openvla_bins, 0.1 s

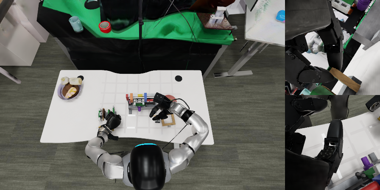R 60 135 901, -70 71 -2, -32 -29 90, 23, tips -8 72 127, 1 104 125, -44 50 62. L -207 149 1070, -29 -38 88, -92 35 -16, 6, tips -13 -82 122, -11 -97 122, -52 -47 58. Camera 1077, -2 -42 -91

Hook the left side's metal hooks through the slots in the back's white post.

128 128 128 128 128 128 68 128 128 128 128 128 128 128 128 128 128 128 128 128 129 127 0 128 128 128 128 128 128 128 128 128
